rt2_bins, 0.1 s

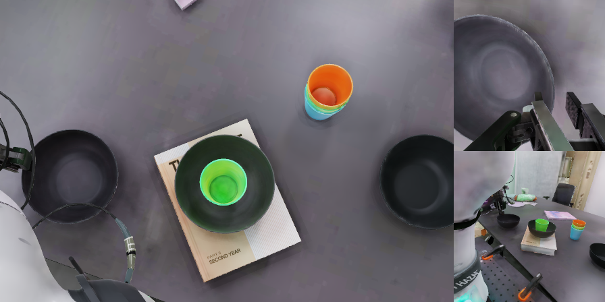R 433 490 74, 2 -28 -96, -6 96 -28, 31. Camera 335 88 1061, 21 5 -98, 25 -97 0

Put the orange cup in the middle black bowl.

0 130 127 138 128 128 128 166
